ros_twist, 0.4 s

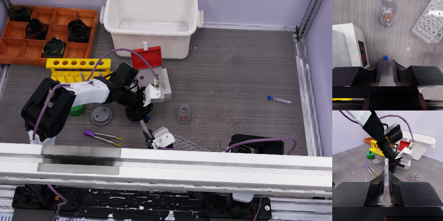R 172 -12 168, 84 54 8, 54 -84 8, 10. L 309 7 31, 5 -68 -73, -99 -11 4, 30. Camera -391 -88 1284, 50 2 -87, 5 -100 0

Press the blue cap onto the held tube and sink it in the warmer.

right_twist: {linear: {x: 0.000, y: 0.000, z: 0.000}, angular: {x: 0.00, y: 0.00, z: 0.00}}
right_gripper: {position: 0.000}
left_twist: {linear: {x: 0.001, y: -0.011, z: -0.020}, angular: {x: 0.00, y: 0.00, z: 0.01}}
left_gripper: {position: 0.030}
